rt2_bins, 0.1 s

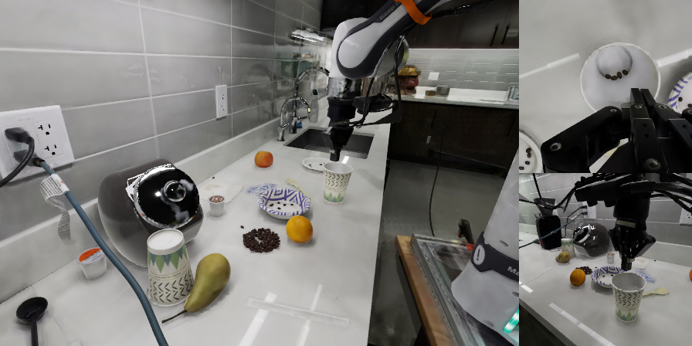R 331 -264 149, -1 2 -100, 52 85 2, 5. Camera 360 492 404, 23 -89 -40, -96 -26 2

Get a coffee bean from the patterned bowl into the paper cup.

0 127 127 128 128 128 128 255
